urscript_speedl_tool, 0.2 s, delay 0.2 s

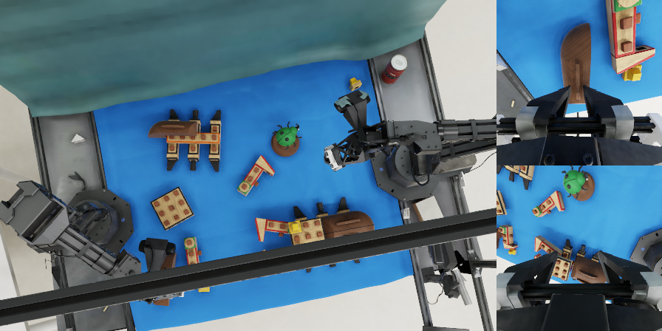R 225 1133 262, -31 95 0, 87 28 40, 66. L -247 1326 -57, 0 100 0, 100 0 -9, 18. Camera 1399, 0 98 21, 100 0 0

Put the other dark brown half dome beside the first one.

speedl(in_tool([0.000, 0.000, 0.000, 0.00, 0.00, 0.00]), a=5) # right
rq_move(4) # right
speedl(in_tool([0.001, -0.002, 0.001, 0.00, 0.00, 0.00]), a=5) # left
rq_move(195) # left
